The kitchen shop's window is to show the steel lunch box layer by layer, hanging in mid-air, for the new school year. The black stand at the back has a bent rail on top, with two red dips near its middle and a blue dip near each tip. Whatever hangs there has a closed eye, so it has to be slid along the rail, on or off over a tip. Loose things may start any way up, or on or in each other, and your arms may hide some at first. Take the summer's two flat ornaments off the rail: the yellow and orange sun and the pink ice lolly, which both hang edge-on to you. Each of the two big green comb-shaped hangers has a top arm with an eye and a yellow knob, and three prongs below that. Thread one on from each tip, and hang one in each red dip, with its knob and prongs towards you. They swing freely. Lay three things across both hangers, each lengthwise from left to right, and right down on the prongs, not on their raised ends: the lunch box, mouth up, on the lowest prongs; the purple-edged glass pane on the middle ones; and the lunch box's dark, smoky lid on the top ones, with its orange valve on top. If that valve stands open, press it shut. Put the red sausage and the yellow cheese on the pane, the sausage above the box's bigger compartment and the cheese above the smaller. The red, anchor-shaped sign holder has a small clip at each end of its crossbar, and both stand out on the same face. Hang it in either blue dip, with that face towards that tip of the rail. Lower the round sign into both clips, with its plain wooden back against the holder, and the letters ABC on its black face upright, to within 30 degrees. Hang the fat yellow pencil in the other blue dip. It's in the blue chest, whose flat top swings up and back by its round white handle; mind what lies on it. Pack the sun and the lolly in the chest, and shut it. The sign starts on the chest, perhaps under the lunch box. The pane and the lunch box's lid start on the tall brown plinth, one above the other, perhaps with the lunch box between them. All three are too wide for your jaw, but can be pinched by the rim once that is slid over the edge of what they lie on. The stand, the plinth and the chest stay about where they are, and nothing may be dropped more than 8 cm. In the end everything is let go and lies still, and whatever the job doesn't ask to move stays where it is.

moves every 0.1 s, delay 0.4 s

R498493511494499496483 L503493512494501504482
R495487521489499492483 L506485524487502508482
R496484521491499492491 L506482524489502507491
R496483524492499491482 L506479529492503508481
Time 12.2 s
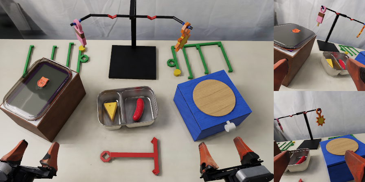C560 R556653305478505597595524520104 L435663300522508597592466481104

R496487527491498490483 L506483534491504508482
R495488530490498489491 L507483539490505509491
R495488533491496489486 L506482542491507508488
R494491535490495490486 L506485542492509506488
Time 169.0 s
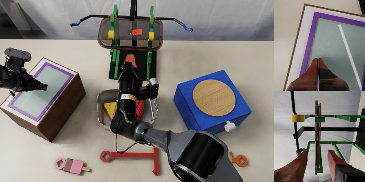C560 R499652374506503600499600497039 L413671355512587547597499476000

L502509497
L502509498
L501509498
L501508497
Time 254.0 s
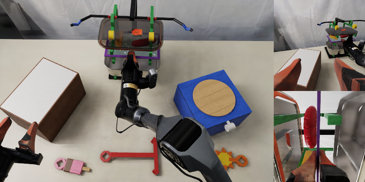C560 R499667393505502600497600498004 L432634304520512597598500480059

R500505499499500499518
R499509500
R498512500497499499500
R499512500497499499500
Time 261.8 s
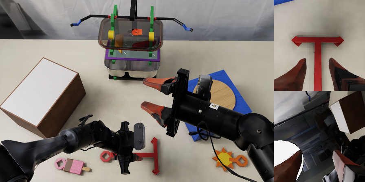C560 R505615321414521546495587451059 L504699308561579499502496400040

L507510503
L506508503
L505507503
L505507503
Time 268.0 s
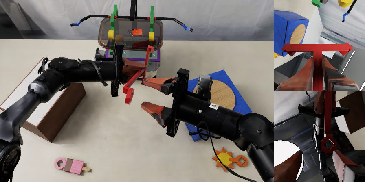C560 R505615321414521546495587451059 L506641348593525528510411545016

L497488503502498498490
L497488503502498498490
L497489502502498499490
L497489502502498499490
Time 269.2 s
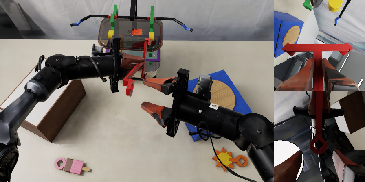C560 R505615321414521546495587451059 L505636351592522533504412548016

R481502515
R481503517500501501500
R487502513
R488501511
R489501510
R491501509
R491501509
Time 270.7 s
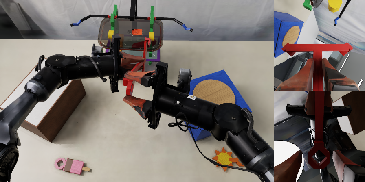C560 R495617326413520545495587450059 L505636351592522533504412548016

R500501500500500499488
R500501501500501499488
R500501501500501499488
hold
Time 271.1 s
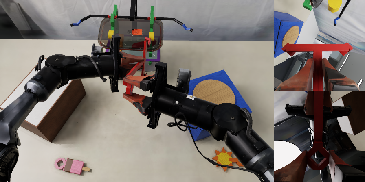C560 R495617326413520545495587451038 L505636351592522533504412548016

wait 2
L500500500501501500525
L499500500501501500525
L489502494500501501517
L479504488498502501500
L475502486498502501500
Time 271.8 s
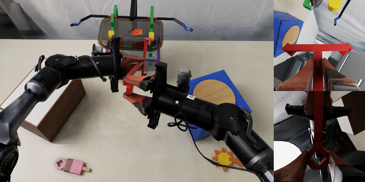C560 R495617326413521545495587450038 L505636351592522533504412548019

L475501487498503501500
R509501512495503503490 L477500488
R519503523489507506490 L478501488
R517503521489506506490 L486503490
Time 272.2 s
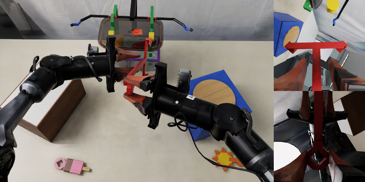C560 R495618327414522545495587450038 L501635350592522533503412548039

R517505524486506507490 L486503488504500507519
R518505527484506508490 L484502485510498513519
R523505533482507510490 L480501483514496517511
R525506535481508511490 L477502484515495519500
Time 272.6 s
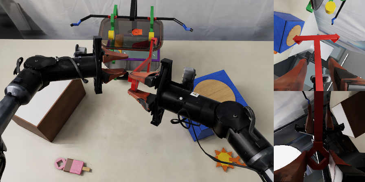C560 R499618331416522549491584446038 L493633347592522533504412548039

R517505524486505508490 L483505490510496514500
R518505523487504508490 L483507490510496514500
R521504526486504509490 L481507489511495515500
R518504523488503507490 L484506490509496513500
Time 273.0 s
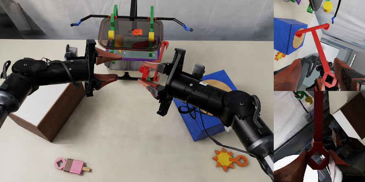C560 R507621342419523553476570433038 L488631342587529539516408535058

R520504524487504508490 L482506490509496513500
R523505526487504509490 L480507488510496514500
R522504523488504509490 L482508489509496513500
R524505525488504509490 L481508489510496514500
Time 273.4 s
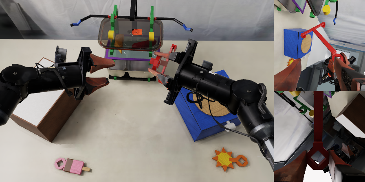C560 R513622350420524555467560427038 L483631338582535545526407525058

R526505526487505510490 L480508488510496514500
R525505525488505509490 L481507489509497514500
R527507526488505509490 L480507488510497514500
R528508527488505510490 L479507488510496514500
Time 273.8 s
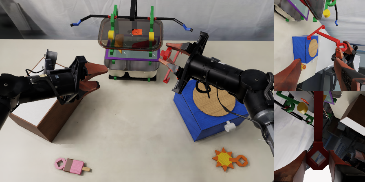C560 R522625359422524557457545422038 L477631334575540553539409514058

R528508526488505510490 L479507489510496513500
R528511526488505510490 L479506489510496513500
R528513527487505510490 L479506489511496514500
R528513526488505510490 L479506489511496514500
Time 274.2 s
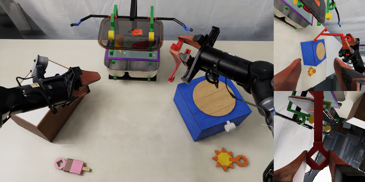C560 R530626367424524560448533421038 L472631329568543559550414506058

R527517527487505510490 L477507489511496514500
R526519528487506510490 L476507488512496515500
R522518524489505509490 L479506490511496513500
R513512515493503506490 L477505489512496515500
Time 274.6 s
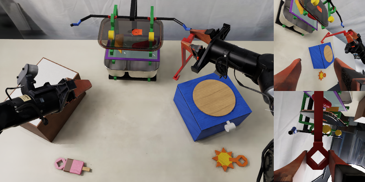C560 R540631376426525563440518422038 L466632325560544566561421497058

R505505508496501504490 L473505487514496517500
R499501504498500503490 L471505484516496519500
R498500504498499503490 L470505484517495519500
R498500503498499503490 L470504485517495519500
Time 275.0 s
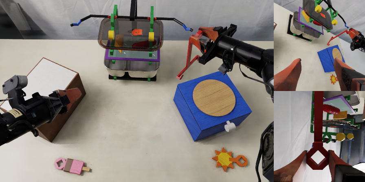C560 R548637385428526565434503425038 L459632321552543574572431489058

R498500502498499502490 L470504486517495519500
R498500500 L471504486517495520500
R498501500 L473503486517495519500
R498501499 L481503492511496513500
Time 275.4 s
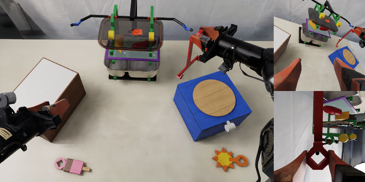C560 R549638387429526565433502426038 L451633315542537583584449481058

R498501500 L482503494510496512500
R498501499 L483503494510496511500
R498501499 L483503494510496512500
L487502496507497509500
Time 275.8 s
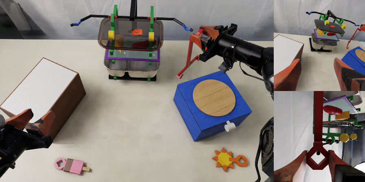C560 R549638387429526565433501426038 L443633309532527591593471476058

L489502497506498507500
L490502498506498507500
L489503498506498507500
L490502497506498506500
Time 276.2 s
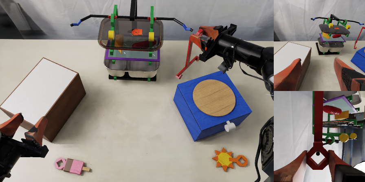C560 R548638387428526564433500425038 L438633306526521594596484476058

L491502497506499506500
L492502498505499505500
L495502500504500503500
L497501501
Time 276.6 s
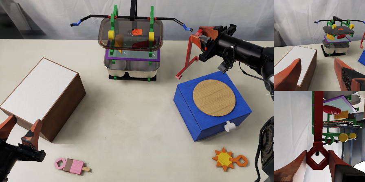C560 R548638387428526564434499425038 L435633305522516596597494478058

L499501502
L499501502
L500502502
L500502502
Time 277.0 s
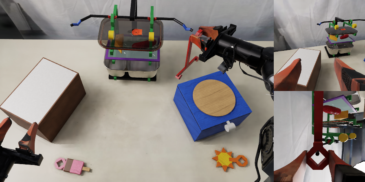C560 R548638387428526564434499425038 L433633303520513597598501479058

L500502501
L501500501
hold
hold
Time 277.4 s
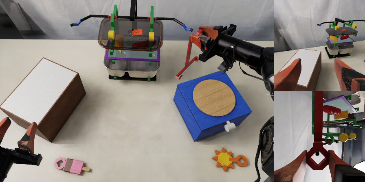C560 R548638387428526564434499425038 L432633304520512597598501480058

hold
hold
hold
R499499503500501501490
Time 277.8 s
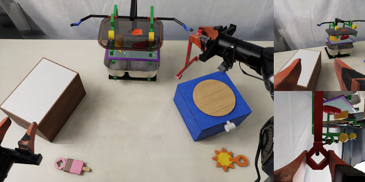C560 R548638387428526564434499425038 L432633304520512597598501479058

R498499506
R497498507500502502490
R497497508500502502490
R497496509501502502490
R498496509
R498497509
R497497509
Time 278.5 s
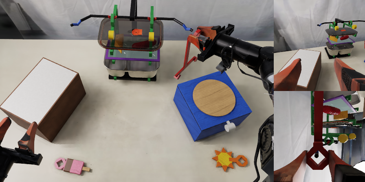C560 R547639388427526563434499425038 L432633304520511597598501479058

R497497508
R497497508
R497497509
R498497508
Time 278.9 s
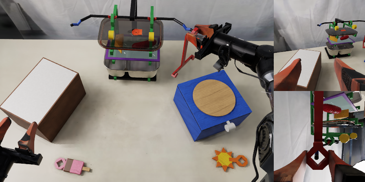C560 R545639389427525563434498425038 L432633304520511597598501479058

R498497508
R497498508501502502490
R497497508
R497497508
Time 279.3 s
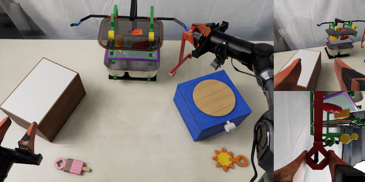C560 R543639391427525563434498425038 L432633304521511597598501479058

R496498509
R497498508
R499500506
R500503504500501500490
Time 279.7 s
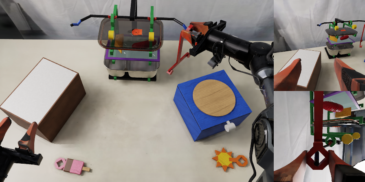C560 R542639393427524564434498425038 L432633304521512597598501479058

R501505503
R502505503
R501502503
R501499502
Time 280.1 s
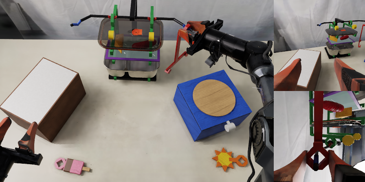C560 R540639394427524563434498425038 L432633304521512597598501479058

R501499502
R501499502
R501499502
R501499502
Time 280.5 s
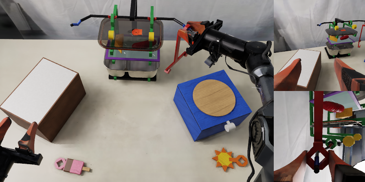C560 R540640394426524563434498425038 L432633304521512597598501479058

R501499502501501499523
R501499502501501499523
R502499501501501499515
hold
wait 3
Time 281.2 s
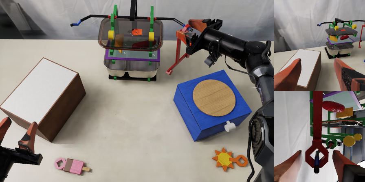C560 R540640395427524564434498425058 L432633304521512597598501479058

hold
hold
hold
hold
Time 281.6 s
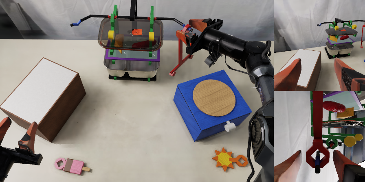C560 R540640395427524564434498425059 L432633304521512597598501479058

R508497491 L510506509500504506484
R516494482500499499500 L520512518501509512484
R523493474501498498500 L530516523502513516478
R525492470502496496500 L534518523503516517486
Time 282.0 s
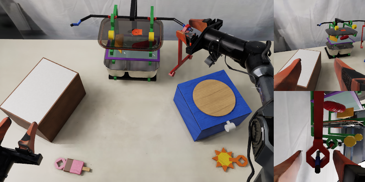C560 R540640395427524564434498425059 L432633304521512597598501479058

R518502476505493491479 L536517520504517518493
R511511483508490486479 L537516518505517518500
R506517488510489482471 L539516516506517518500
R506519489510488481481 L540516514506517517500
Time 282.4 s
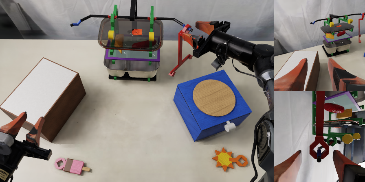C560 R546638390428525565433500426059 L438637310528515595595511470034

R507521490509488481476 L541516512507518517500
R507523490509488481484 L541517511507518517500
R508522491509488480488 L542517509508518517500
R508521491510487480500 L543517508509518516500
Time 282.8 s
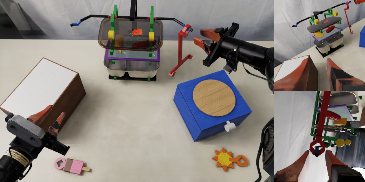C560 R550640385427530561441517421026 L449642317542518589584531455030

R509521490509487480500 L543515507510517515500
R510520491509487481500 L543512507511516514500
R507514494506490487500 L529505505508511508500
R507513494506490487500 L530505505509511508500
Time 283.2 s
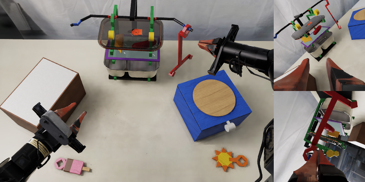C560 R553645382427539556457537418000 L462648322555522581566548442030

R507514493507489485500 L534506505509513508500
R506512494506491489500 L529504503508511507500
R508513494506490488500 L530505504509512507500
R508513493507489486500 L535508504511514509500
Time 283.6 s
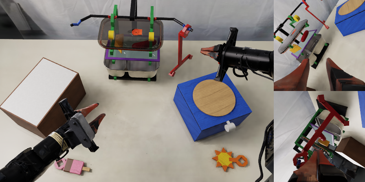C560 R555650380429548552475552418000 L473654326563526573547562437030

R507512494505491488500 L529506503509511507500
R508512494506490487500 L532507502511512507500
R509513493506489486500 L536508504512513507500
R508510494505491488500 L530506503510511506500
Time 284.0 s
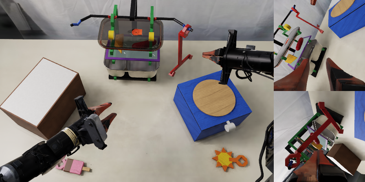C560 R557653378431554549491561421000 L482658329569527567533570437030

R508510494506490487500 L532507503511512506500
R509510493507489486500 L536509503512513506500
R508508494506490489500 L531507502511512505500
R510508494506490488500 L532507502512512505500
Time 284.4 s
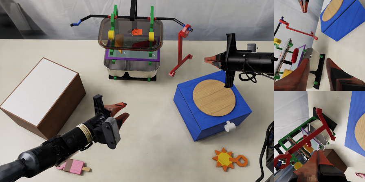C560 R559657376435560547508566426000 L492662331575527560518579442030

R510509493506488486500 L536509504513514505500
R508508494505490488500 L530507502511512504500
R509507494506489487500 L532508502512512504500
R511507493507488486500 L536510502514513504500
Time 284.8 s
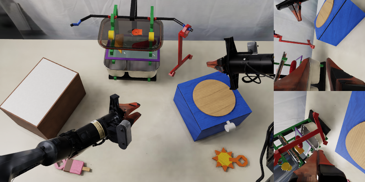C560 R561660374439565545524569432000 L502666334580527554506586449030

R509505494505490488500 L530507501512511503500
R511505494506489487500 L532508501513512502500
R512505494507487485500 L535510502515514502500
R510503495506490488500 L529506501512511502500
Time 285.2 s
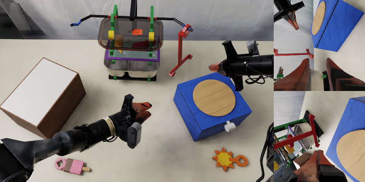C560 R564663372443570542541569440000 L512670337585526547495591459030

R511503495506489487500 L531508499514512502500
R513504495507487485500 L535509500516513502500
R510502496505490488500 L528506499513511501500
R512503495506489487500 L516501496507507500500
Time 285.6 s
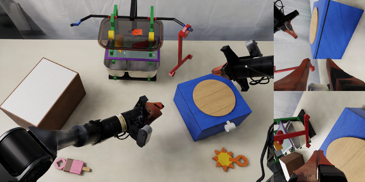C560 R566666370448576539557565450000 L522675339589523539487595473030

R514503495507487485500 L507496495503504500500
R516504495508485482500 L505494495
R518505494508484481500 L504494496
R518506494508484481500 L504495496
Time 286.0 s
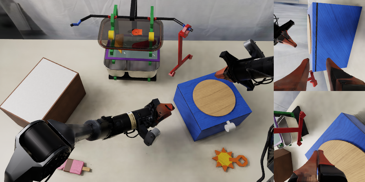C560 R569668367453580537572559463000 L531680341592521532482598489030

R518506494507483481500 L503495496
R518506494507483481500 L502496497
R518506494507483481500 L501496499
R518506495506483481500 L501496500
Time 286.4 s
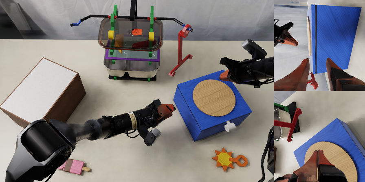C560 R573670365461584537585549479000 L531679340593521531482598490030

R518505496506483482500 L501497500
R513503497504488487500 L500497500
R512503497504489488500
R512502497504490489500
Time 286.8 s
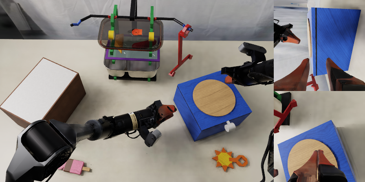C560 R578672363470588537595532500000 L532679340593521530481598490030

R512502497504490488500
R509501498503493492500
R509501499503493492500
R510502499503492491500
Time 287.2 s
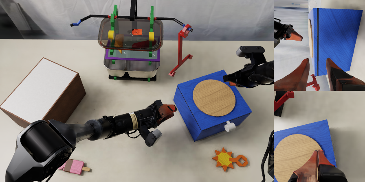C560 R582674361478590537597516518000 L532678340593520530482598491030

R511502498504491489500
R510501498503493490500
R507500499502496494500
R504499500501498497500
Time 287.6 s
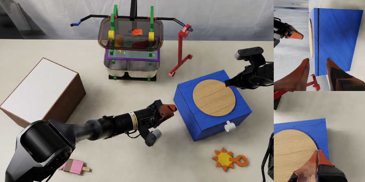C560 R584675361482591538596509526000 L532678340593520530482598491030

R502499500
R502499500
R502499500
R502499500
